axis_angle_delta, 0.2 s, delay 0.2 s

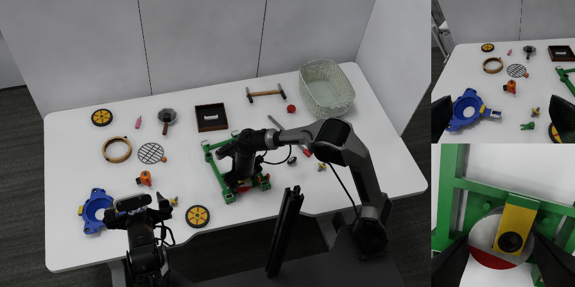R 252 -3 23, 2 1 -100, 43 -90 0, 66. L 116 309 264, 89 4 -45, 2 -100 -6, 100. Camera -433 230 1231, 57 -12 -81, -21 -98 0

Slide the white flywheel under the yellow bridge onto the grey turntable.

right position: 0.2 0.0 0.0; rotation: -0.88 0.19 -0.43 0.5; gripper: 2.5
left position: 0.0 0.0 0.0
